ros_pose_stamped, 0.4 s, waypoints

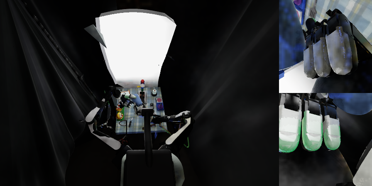R 389 44 227, 75 64 -19, 40 -66 -64, 62, tips 47 121 71, 59 39 85, 27 85 -5, 45 78 -12, 57 80 -32. L 408 74 229, 19 -98 -1, 0 1 -100, 89, tips 30 -132 75, 37 -17 85, 18 -76 6, 34 -76 -8, 49 -75 -21. Camera -171 38 1256, 55 -1 -84, -1 -100 0
right_pose: {position: {x: 0.3887, y: 0.0435, z: 0.2267}, orientation: {x: -0.772, y: 0.001, z: -0.483, w: 0.413}}
right_gripper: {position: 0.0616}
right_thumb: {thumb_x: 0.0472, thumb_y: 0.1213, thumb_z: 0.0709}
right_index: {index_x: 0.0586, index_y: 0.0389, index_z: 0.0845}
right_middle: {middle_x: 0.0271, middle_y: 0.0849, middle_z: -0.0045}
right_ring: {ring_x: 0.0450, ring_y: 0.0781, ring_z: -0.0121}
right_little: {little_x: 0.0565, little_y: 0.0805, little_z: -0.0317}
left_pose: {position: {x: 0.4081, y: 0.0740, z: 0.2291}, orientation: {x: -0.068, y: 0.708, z: -0.700, w: 0.066}}
left_gripper: {position: 0.0895}
left_thumb: {thumb_x: 0.0304, thumb_y: -0.1324, thumb_z: 0.0752}
left_index: {index_x: 0.0366, index_y: -0.0171, index_z: 0.0851}
left_middle: {middle_x: 0.0184, middle_y: -0.0760, middle_z: 0.0055}
left_ring: {ring_x: 0.0336, ring_y: -0.0755, ring_z: -0.0079}
left_little: {little_x: 0.0485, little_y: -0.0753, little_z: -0.0211}

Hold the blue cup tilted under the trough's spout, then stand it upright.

right_pose: {position: {x: 0.3887, y: 0.0435, z: 0.2266}, orientation: {x: -0.772, y: 0.001, z: -0.484, w: 0.412}}
right_gripper: {position: 0.0181}
left_pose: {position: {x: 0.4094, y: 0.0611, z: 0.2292}, orientation: {x: -0.064, y: 0.708, z: -0.700, w: 0.062}}
left_gripper: {position: 0.0950}
left_thumb: {thumb_x: 0.0306, thumb_y: -0.1317, thumb_z: 0.0753}
left_index: {index_x: 0.0368, index_y: -0.0179, index_z: 0.0850}
